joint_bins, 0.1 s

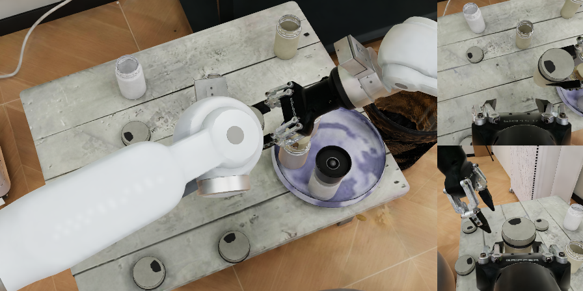R joints -7 34 -42 97 50 -22 -39, 503 -56 468, 22 78 -58, 96 -27 0, 51. L joints -32 -58 73 -110 -154 22 -70, 466 24 472, 34 -8 -94, -27 -96 -1, 73. Camera 123 156 1265, 42 -18 -89, -39 -92 0

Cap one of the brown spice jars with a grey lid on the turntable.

129 126 129 129 128 128 127 25 128 128 128 126 128 127 128 187
